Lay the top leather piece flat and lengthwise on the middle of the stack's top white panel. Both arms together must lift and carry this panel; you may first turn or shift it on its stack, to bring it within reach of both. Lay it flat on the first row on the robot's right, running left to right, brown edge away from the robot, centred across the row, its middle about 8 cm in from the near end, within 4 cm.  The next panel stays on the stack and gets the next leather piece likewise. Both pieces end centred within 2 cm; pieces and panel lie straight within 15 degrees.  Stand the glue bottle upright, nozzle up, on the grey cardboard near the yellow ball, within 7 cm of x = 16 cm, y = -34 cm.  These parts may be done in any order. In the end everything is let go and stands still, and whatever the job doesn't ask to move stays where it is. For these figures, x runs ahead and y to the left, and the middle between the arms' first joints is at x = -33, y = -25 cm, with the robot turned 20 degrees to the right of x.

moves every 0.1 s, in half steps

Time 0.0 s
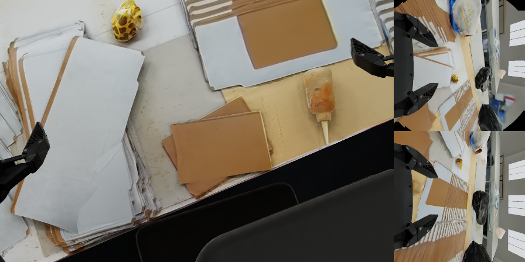C579 R576660332457558569585500553108e608645210 L423661287504558581600495499109e459648173

R490510475510496492500 L528512503498512501500
R480522450518492484500 L557524504495524503500
R476536438512492486500 L557528502495524503500
R475536436512492486500e528418398 L558530500495524503500
R475534434518492484500e543398403 L565532502495528503500
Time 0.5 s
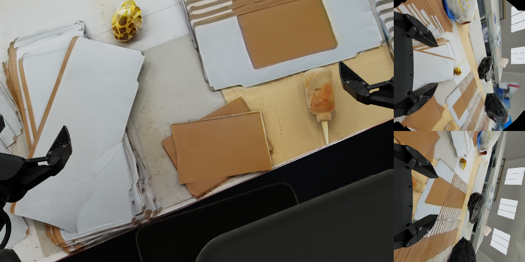C579 R572661323460550577581480556108e610633190 L435665289516560578598498481108e456646169

R478540433512490486500 L558530500496524501500e466480479
R478544431510490486500 L558530500494524500500e462482486
R477536435516490484500e541416461 L560532500493528504500
R476538438511492488500e552426482 L557526504495524503500
R475540436510490486500 L557526502495524503500
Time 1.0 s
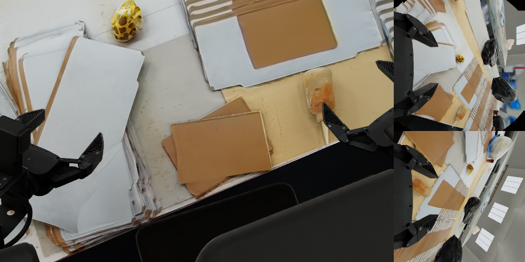C579 R567668310460544580573463557108e618615178 L448671289530564571592499462108e448642166

R473534434517490482500 L565530504495528503500
R478534441514492487500e531460501 L557526504497524503500
R478536441513492489500e534470511 L557526504497524503500
R472534437518488484500 L563528503495528503500
R477534443514490487500 L555524503495524503500
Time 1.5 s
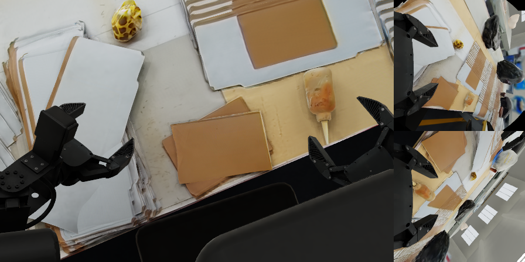C579 R562674296459535584562443554108e623607178 L463678290543567560582500442108e440641170

R479534443514492487500 L555524503497524503500
R478534441519492482500 L565528504497528503500
R481534446514492487500e508502508 L555526501495526503500
R480532448516492487500e510508511 L555524503495526503500
R475534442521490483500 L560530507497528503500
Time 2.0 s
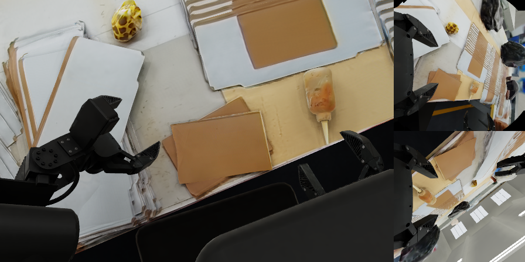C579 R557681283458527587549427547108e624607178 L477684291553570548567500426108e433641179

R478534449514492487500 L554526505497524503500
R481532452516492487500 L550530504495524503489
R480532448520492484500 L554534505495528505489
R481534452516492487500 L549530504497524503491
R479534453517492488500e493526511 L546534505497524503477
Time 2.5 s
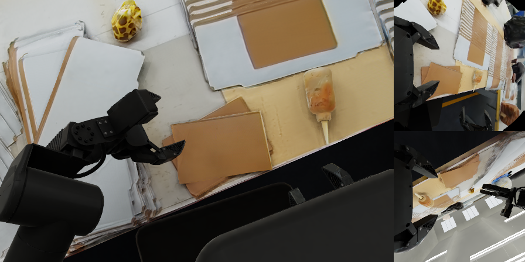C579 R552689270454519587535414538108e620611178 L491691292560573533549499413098e429642191

R475536451523492483500e490534514 L548546506495528505481
R474534456516492487500 L541540508497524503485
R472534462516492487484 L537542509497524503464
R470538462520492484484 L537554509495526503469
R471536466516492487486 L533548508495522503477
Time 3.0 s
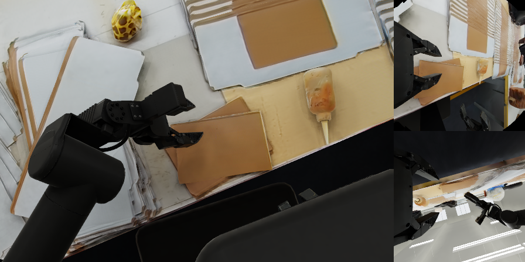C579 R546698259450510586520405523099e616619179 L501703293564575516528497404058e431644204

R466538473518492486468e478544521 L513526505497512503492
R462540478520492484474e477550527 L503506503
R458536479517492488480
R475520492510496494492
R481518495505496495466
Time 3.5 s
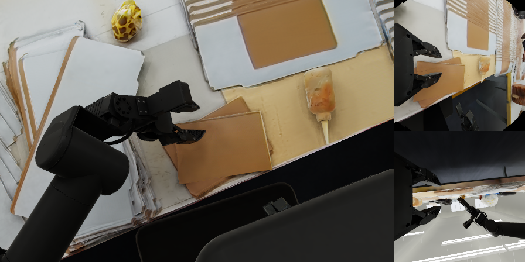C579 R539706253445504583508401510064e609629184 L503706294563576512523496403051e432645208

R481518495510496492467e491526520
R479518495510496494475e490528524
R477514494507496496491
R484512496505498495500
R486508497505498497500
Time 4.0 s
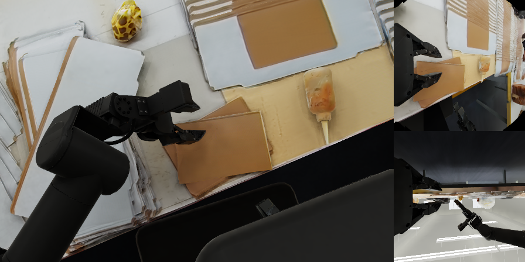C579 R535710251443502582502400504036e606633187 L503706294563577512523496403051e432645208

R488508497e501516521
R490508498505498497500e502516523
R485506494505494497500
R488506497505496497500
R492504500
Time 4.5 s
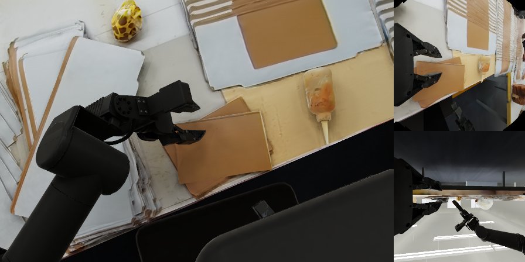C579 R533712251442501581500400501036e606636190 L503706294563577512523496403051e432645208

R496500501
hold
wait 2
L502512500
L504522501
L504524501
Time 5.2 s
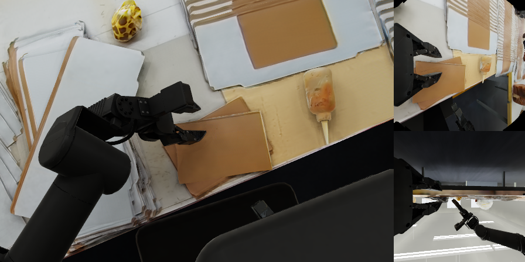C579 R533712251442500581500400500036e605636190 L504708294563577512523496403051e433645208

L504520501
L504512501
L502510500
L500510502
L500514500
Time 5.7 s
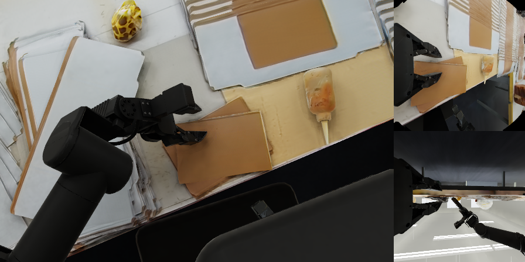C579 R533712251442500581500400500036e605636190 L504711294563577512523496403051e434646209

L500514500
L500512500
L500508500
L498508500
L499506498
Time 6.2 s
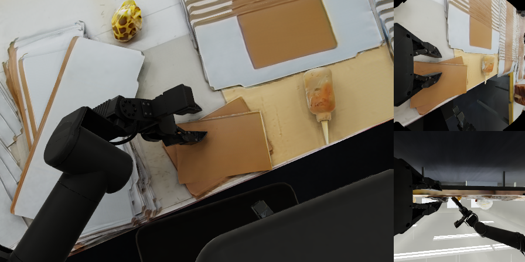C579 R533712251442500581500400500036e605636190 L504712294564576512522496403051e434646209

L499506498
L499506498
L499506498
L499506498
L499506498
L499506498
L499506498
L499506498
L499506498
L499506498
L499500496
L500496494
L501496480
L500500467
L500502459500494500500
